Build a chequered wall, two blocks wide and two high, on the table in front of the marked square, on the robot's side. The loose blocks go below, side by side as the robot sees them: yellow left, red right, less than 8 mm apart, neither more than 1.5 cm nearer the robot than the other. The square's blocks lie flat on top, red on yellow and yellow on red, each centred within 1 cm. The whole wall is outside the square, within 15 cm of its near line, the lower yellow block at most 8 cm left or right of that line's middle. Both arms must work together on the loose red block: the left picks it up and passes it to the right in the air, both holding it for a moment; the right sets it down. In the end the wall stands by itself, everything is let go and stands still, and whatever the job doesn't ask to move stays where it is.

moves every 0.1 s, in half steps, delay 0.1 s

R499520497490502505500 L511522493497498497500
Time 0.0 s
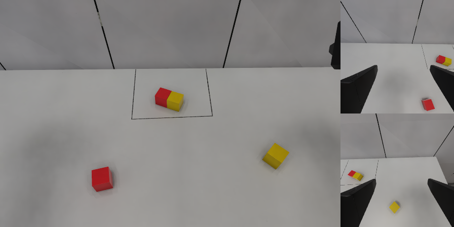C553 R576551327499564577600503499087 L422548320496565576600503503087

R497540497479506512500 L521542486493498496500
R496572494460512521500 L540576473487498494500
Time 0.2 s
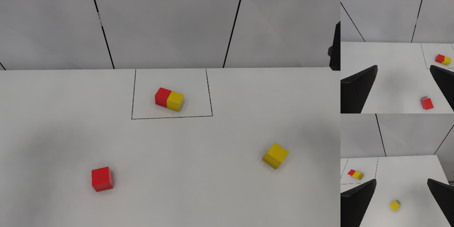C553 R576554326498567574600505498086 L424551320497566575600501503087

R492594491448516525500 L553596465486496491500
R491610489438522529500 L561612459483496493500
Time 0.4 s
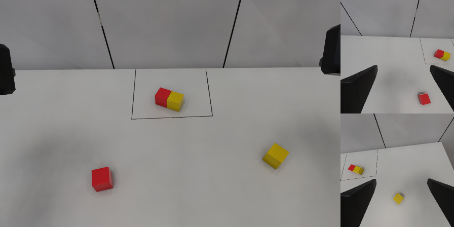C553 R576562326496577564599512492086 L428559316497570572600500504087

R489616488436524530500 L562616457485498493500
R489616488435528527500 L562616457486500498500
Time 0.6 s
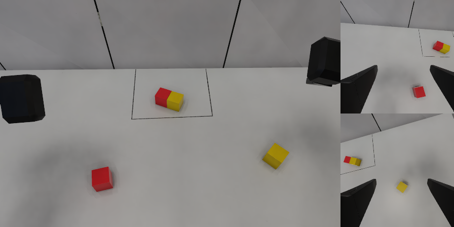C553 R575574324492589546596518480086 L434570312498574567600497506087

R489616488433530525500 L564618457486500498500
R491614489433534520500 L564616457489500501500
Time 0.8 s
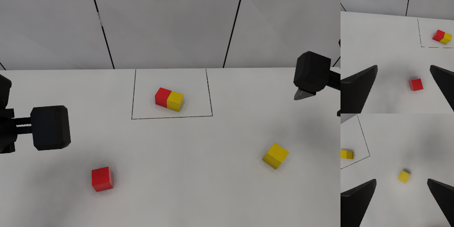C553 R574586322488596525592521467086 L441582308499577564600497505087

R488612490433536519500 L564618457491502501500
R490604491438534516500 L561610461492502504500
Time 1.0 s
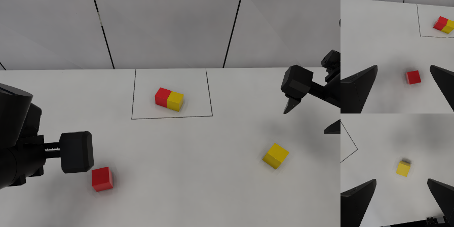C553 R573601320482598499584515447086 L449597302499580560600498505087

R492594491443530513500 L556606461494504504500
R494568494458522507500 L543580470
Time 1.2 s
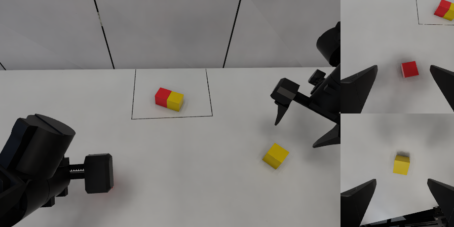C553 R572609319477596486578509439086 L453605299498581558600499504087

R495548496470516503500 L530558478499502502500
R496522499485508501500 L515526492
